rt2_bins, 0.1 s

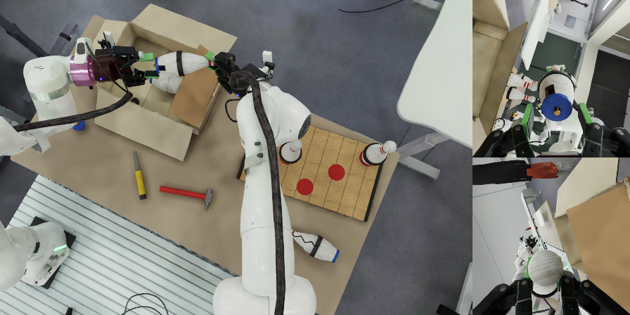R 739 86 255, 27 92 -29, -33 -19 -92, 26. L 655 227 254, 52 -86 -2, 30 16 94, 61. Camera 372 -188 1262, 15 9 -99, 44 -90 -1

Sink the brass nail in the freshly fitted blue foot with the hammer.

0 128 128 128 128 128 128 255 114 131 123 147 118 125 70
